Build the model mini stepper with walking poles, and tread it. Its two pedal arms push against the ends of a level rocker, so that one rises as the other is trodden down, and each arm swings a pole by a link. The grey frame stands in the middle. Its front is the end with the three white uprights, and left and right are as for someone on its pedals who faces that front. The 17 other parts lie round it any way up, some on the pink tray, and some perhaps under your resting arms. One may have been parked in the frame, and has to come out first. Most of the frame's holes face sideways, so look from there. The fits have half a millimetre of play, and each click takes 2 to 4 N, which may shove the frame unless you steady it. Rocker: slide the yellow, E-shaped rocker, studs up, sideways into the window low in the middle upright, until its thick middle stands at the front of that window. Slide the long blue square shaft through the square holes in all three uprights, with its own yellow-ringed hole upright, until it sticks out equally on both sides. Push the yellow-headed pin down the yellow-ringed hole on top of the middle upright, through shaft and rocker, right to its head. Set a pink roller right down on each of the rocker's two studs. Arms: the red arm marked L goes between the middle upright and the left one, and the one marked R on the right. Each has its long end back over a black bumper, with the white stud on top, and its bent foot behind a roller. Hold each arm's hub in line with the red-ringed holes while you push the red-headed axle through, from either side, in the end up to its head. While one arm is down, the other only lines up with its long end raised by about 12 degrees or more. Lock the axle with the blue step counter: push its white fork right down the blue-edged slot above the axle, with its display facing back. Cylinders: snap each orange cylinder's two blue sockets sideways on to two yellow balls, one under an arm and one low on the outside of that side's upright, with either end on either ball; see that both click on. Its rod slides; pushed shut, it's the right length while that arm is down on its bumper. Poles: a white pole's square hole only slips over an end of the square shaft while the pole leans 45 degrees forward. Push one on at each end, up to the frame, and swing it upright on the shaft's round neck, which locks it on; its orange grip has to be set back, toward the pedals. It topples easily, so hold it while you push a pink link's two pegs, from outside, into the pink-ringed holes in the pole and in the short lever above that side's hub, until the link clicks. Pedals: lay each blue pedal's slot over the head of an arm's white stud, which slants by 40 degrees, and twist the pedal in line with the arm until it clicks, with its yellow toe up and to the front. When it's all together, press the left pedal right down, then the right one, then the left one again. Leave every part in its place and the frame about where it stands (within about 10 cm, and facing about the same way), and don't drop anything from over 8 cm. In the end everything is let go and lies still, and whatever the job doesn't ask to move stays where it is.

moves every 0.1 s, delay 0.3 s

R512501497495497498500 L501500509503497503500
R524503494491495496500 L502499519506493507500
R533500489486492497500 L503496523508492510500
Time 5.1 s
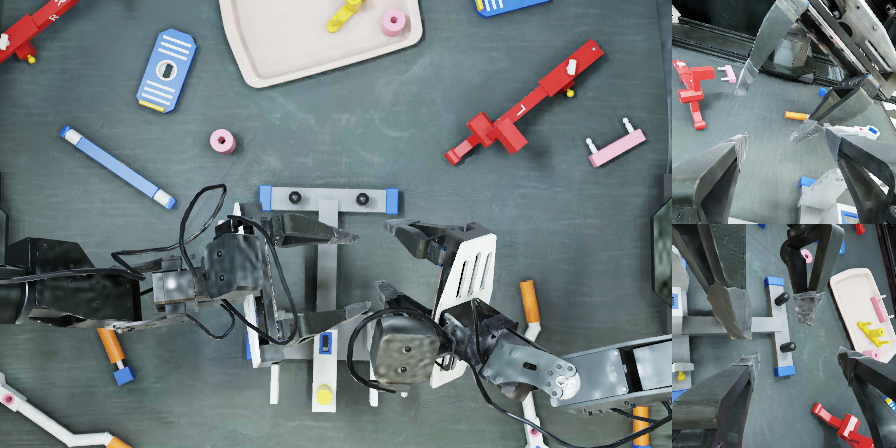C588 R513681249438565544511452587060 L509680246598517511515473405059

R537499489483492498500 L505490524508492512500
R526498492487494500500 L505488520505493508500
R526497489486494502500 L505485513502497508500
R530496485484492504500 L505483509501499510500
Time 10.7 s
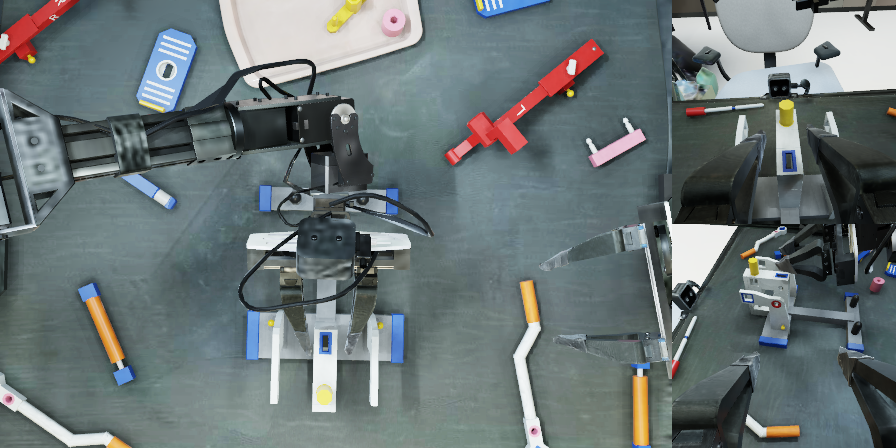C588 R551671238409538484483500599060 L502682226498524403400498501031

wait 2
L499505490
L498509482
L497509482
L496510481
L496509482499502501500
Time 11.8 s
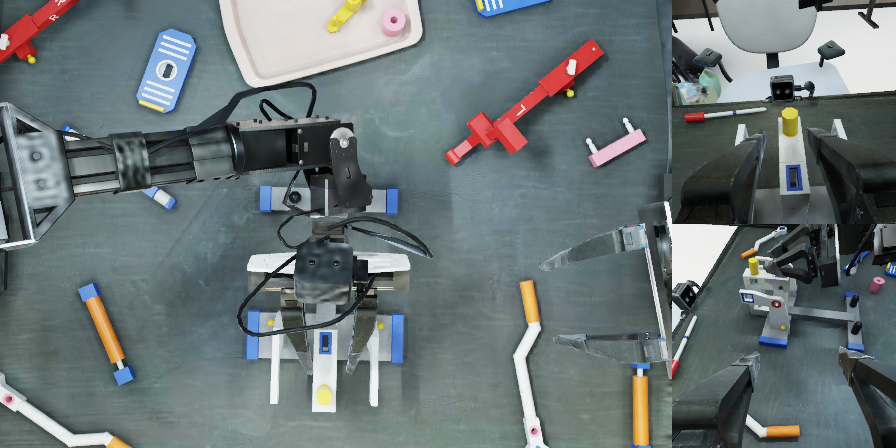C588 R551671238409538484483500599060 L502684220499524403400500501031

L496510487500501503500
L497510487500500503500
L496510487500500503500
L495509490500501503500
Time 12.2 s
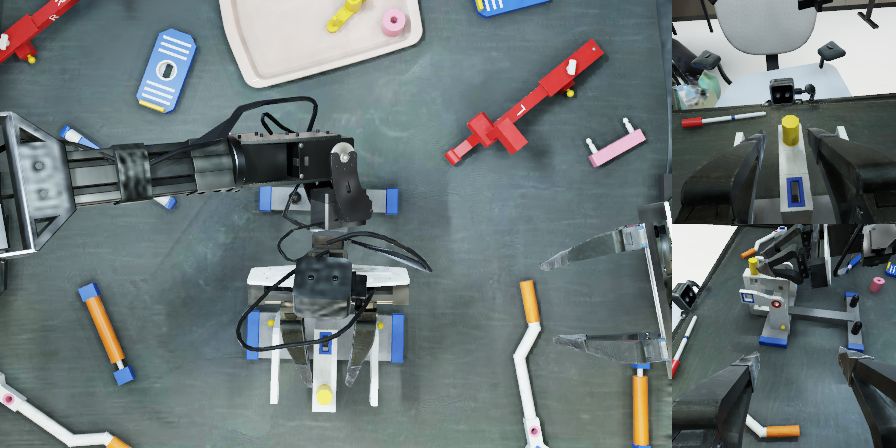C588 R551671238409538484483500599060 L502685217499524403400501501031

L496507493
L496506495
L497506496
L497506496
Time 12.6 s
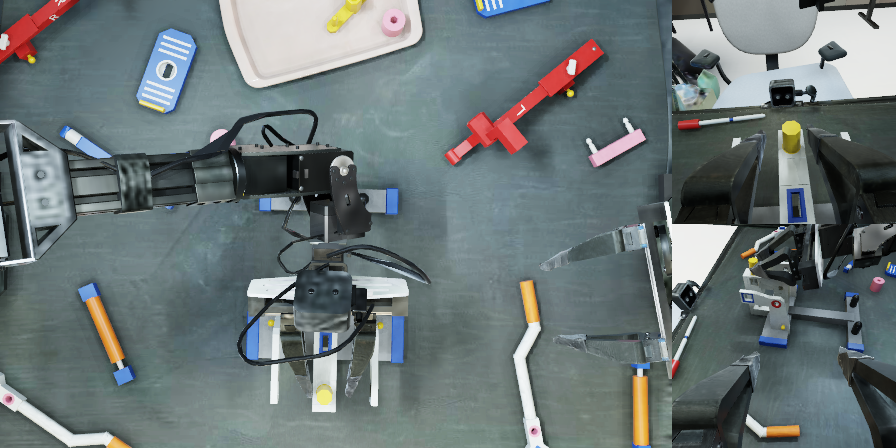C588 R551671238409538484483500599060 L502686215499525403400500501031

L497505496
L498506497
L499504500500500501475
L499503500500500501475
L499503500500500501487
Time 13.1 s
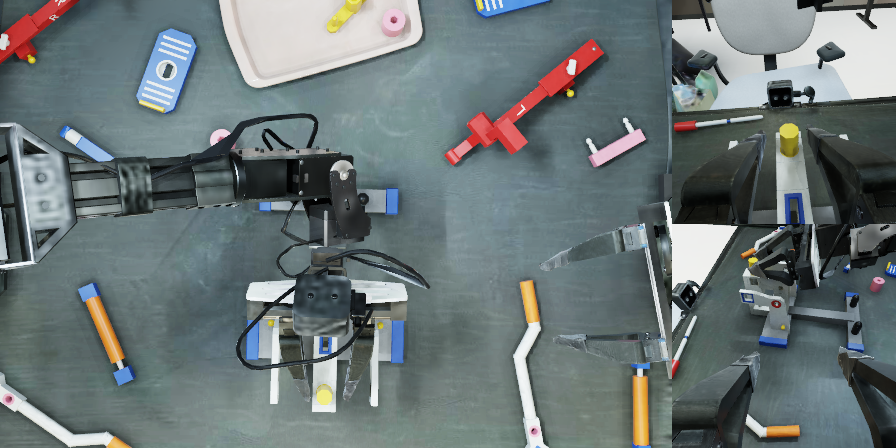C588 R551671238409538484483500599060 L501686214498524403400499502031

L500502500500500501493
L499502500500500501493
L500502500500500500493
hold
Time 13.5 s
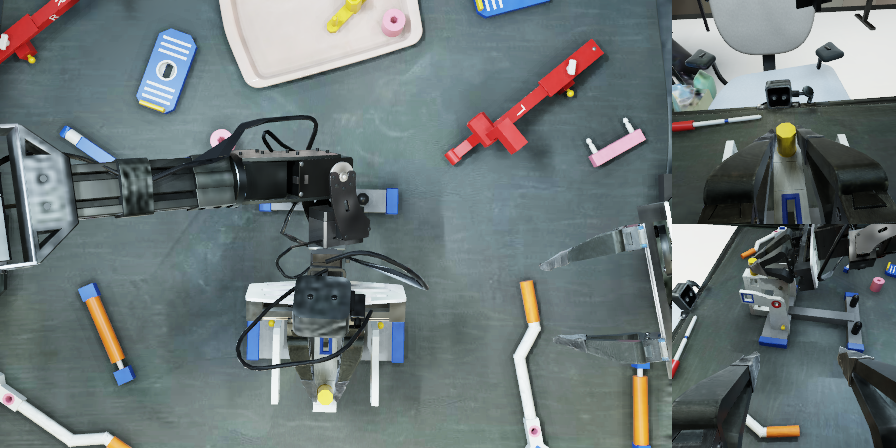C588 R551671238409538484483500599060 L501687213498524403400498502014

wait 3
L499497500
L499492499
L500485500
L499477500
L499470500
L500464500
L500461500
L500459500499501497490
L501453499498500496490
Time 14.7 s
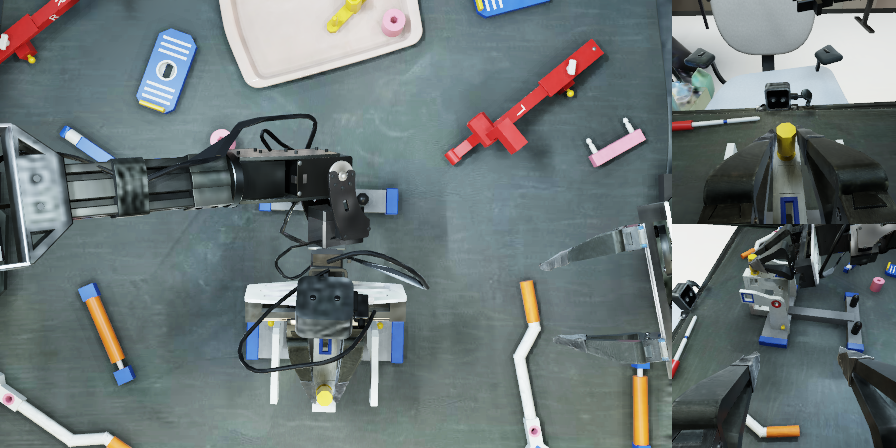C588 R551671238409538484483500599060 L501684213498525403400495501014

L502448499498500495490
L503449499498500495490
L502451499498500495490
L502451499498500495490
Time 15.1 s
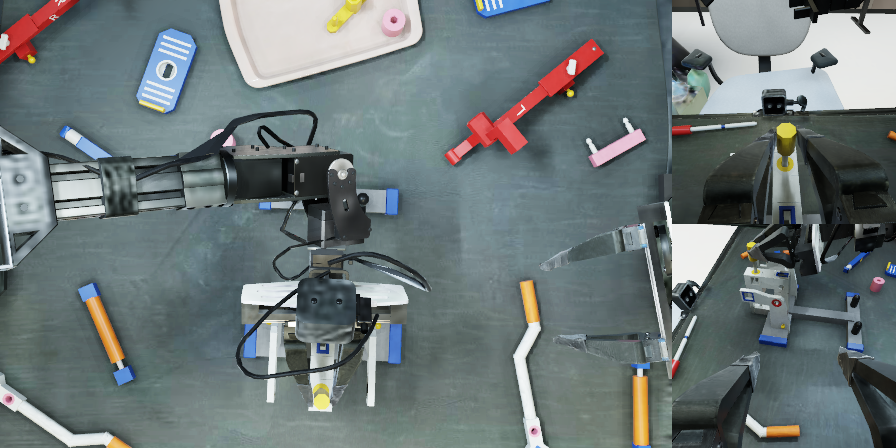C588 R551671238409538484483500599060 L500679214497526403400493502014

L501448499498500494490
L502454499498500494490
L500465499498500494490
L501478499499500495490
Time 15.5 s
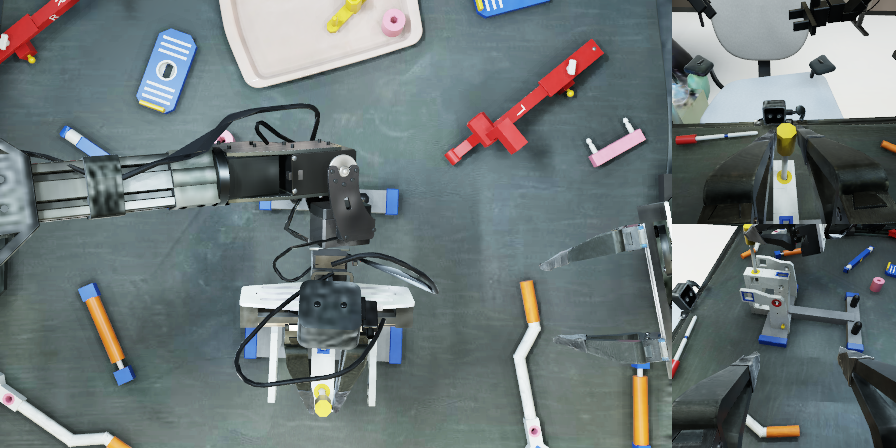C588 R551671238409538484483500599060 L501672214496526404400493502014

L501481500499500495490
L500482499499500495490
L501482499499500495490
L501485500499500496490
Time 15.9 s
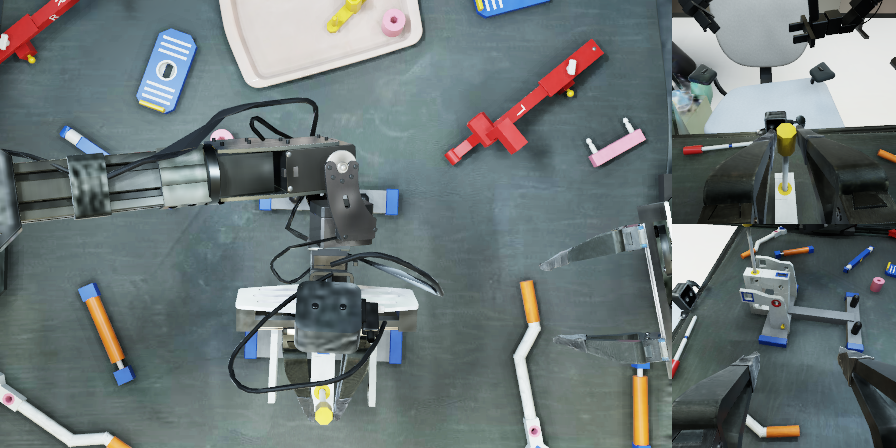C588 R551671238409538484483500599060 L501666213497525403400494502014

L500492500
L499497500
hold
hold
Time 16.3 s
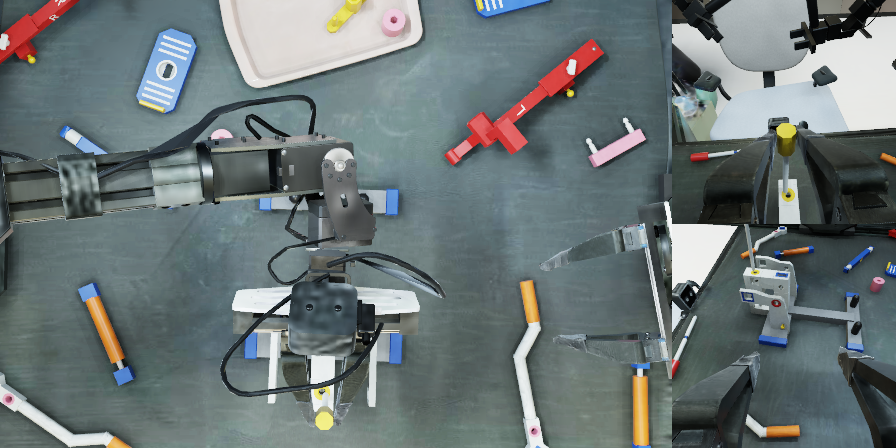C588 R551671238409538484483500599060 L501662213497524403400497502014

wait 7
L496500504503501499490
L491499507506501497490
L488498511510501495490
L485500514511501496490
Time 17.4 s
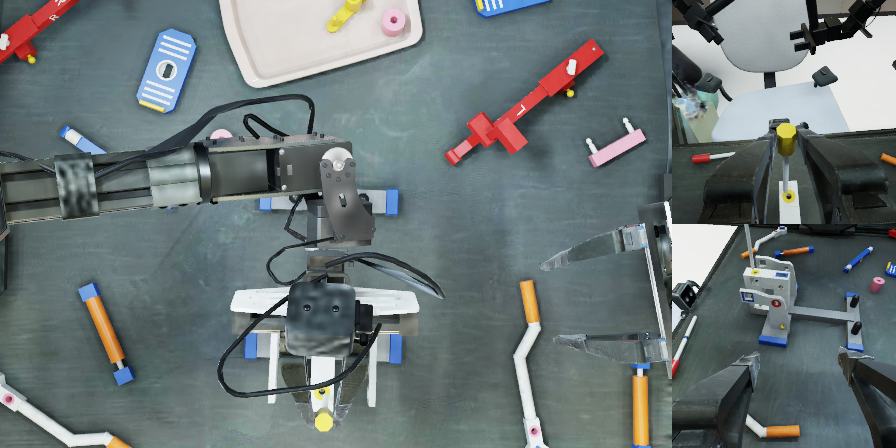C588 R551671238409538484483500599060 L501661213497525403400498502014

L484500518513501496490
L483501520514501495490
L479501524516501494490
L476502527518501494490
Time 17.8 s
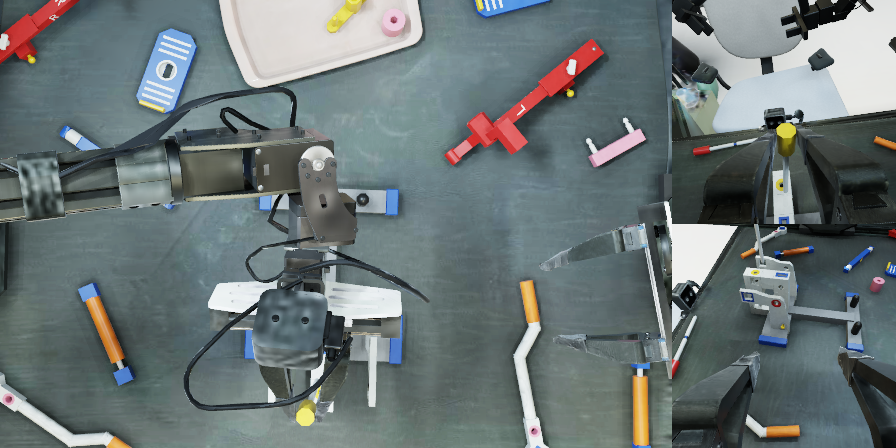C588 R551671238409538484483500599060 L496659215497535407400504505014

L475504532520500493490
L476505534521500494490
L482513535522500494490
L487519535522501494490
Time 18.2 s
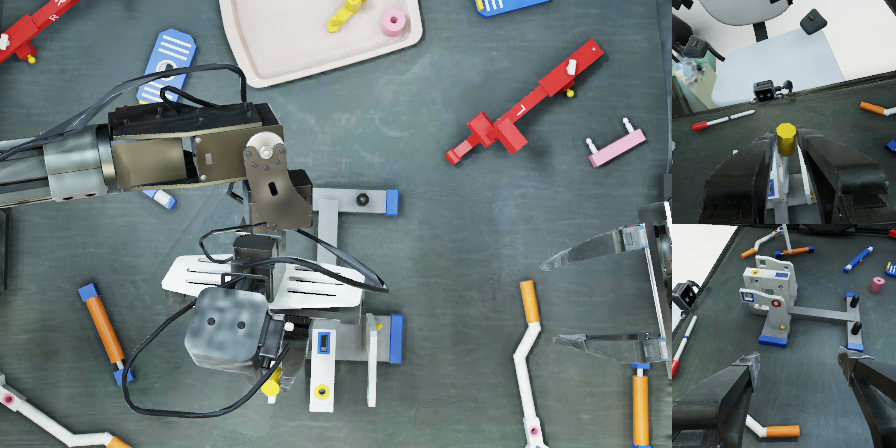C588 R551671238409538484483500599060 L489657223499553415401512509014

L499529534520501495490
L506535533519501496490
L509534526515500498490
L511535526514502498490
